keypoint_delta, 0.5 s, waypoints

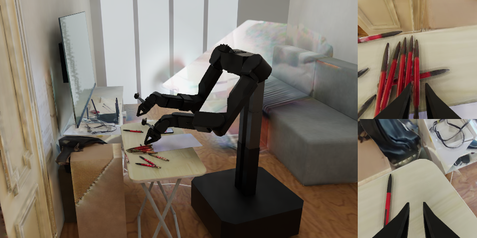R -262 705 2020, -64 75 16, 25 0 97, 19. L -186 761 1699, -67 74 -5, -8 0 100, 20. Camera 803, 0 34 94, 100 0 0

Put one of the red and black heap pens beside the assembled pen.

R502504506500500498503500507 L500500500500500504500500496
